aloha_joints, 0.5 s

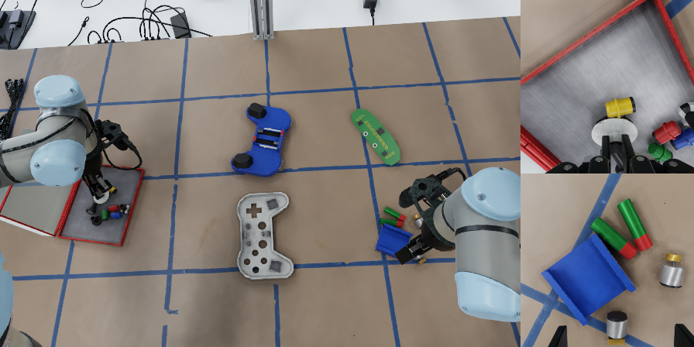R joints 78 -95 145 -140 -91 -40, 338 -313 47, 0 0 -100, 46 -89 0, 87. L joints -77 -113 -110 -57 104 53, 505 420 36, -23 20 -95, -68 -74 1, 13. Camera 171 -12 823, 42 4 -91, -3 -100 -6
[-1.348, -1.976, -1.929, -0.995, 1.823, 0.932, 0.15, 1.354, -1.664, 2.530, -2.445, -1.583, -0.706, 1.00]

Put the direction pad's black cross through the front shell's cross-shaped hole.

[-1.346, -1.927, -1.906, -1.067, 1.823, 0.933, 0.00, 1.354, -1.664, 2.530, -2.445, -1.583, -0.705, 1.00]
